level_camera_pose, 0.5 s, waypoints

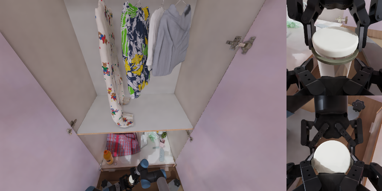R -101 1288 266, -43 88 -21, -44 0 90, 64. L -106 1336 265, 80 43 43, 47 -1 -88, 85. Camera 1463, 1 60 80, 100 -1 0
R475822317457588479456500590064 L473834316580543543547499412085

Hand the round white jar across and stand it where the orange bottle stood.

R475822317457588479455500589024 L474834316579544543547500412030
